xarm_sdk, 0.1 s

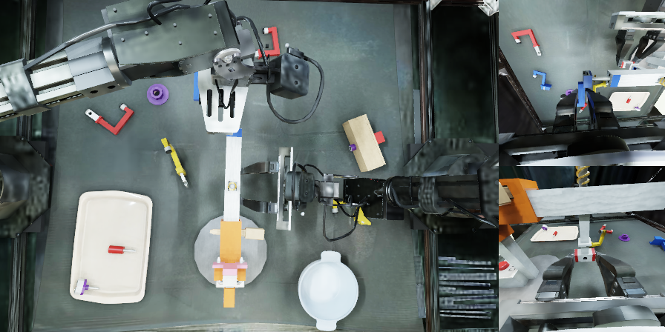R -1 -8 81, 4 99 -17, 100 -4 -2, 39. L 145 23 178, -1 1 -100, -100 2 1, 13. Camera -3 -2 699, 7 -5 -100, 0 -100 5
right.set_servo_cartesian([-0.6, -7.5, 81.0, -173.6, -80.3, 81.2])
right.set_gripper_position(482)
left.set_servo_cartesian([145.4, 22.8, 178.1, 179.6, 0.8, -91.4])
left.set_gripper_position(155)

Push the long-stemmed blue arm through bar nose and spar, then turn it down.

right.set_servo_cartesian([0.4, -6.8, 85.2, -177.1, -80.3, 84.7])
right.set_gripper_position(0)
left.set_servo_cartesian([145.4, 22.9, 178.1, 179.5, 0.9, -91.4])
left.set_gripper_position(0)
